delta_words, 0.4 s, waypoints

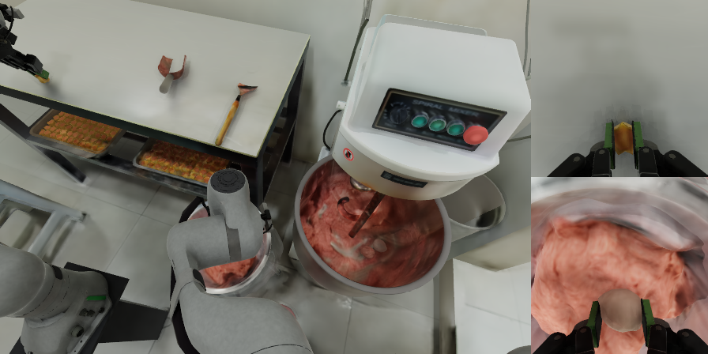R -106 766 236, -9 99 -5, 29 -3 -96, 44. L -701 507 691, 9 92 38, 98 0 -22, 21. Camera 1353, 0 85 52, 100 0 0

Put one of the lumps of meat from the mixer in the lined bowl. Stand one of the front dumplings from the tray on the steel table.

R right 1 up 1 near 2 tipaway 0 close 1 L left 1 up 2 away 2 tipaway 0 open 1
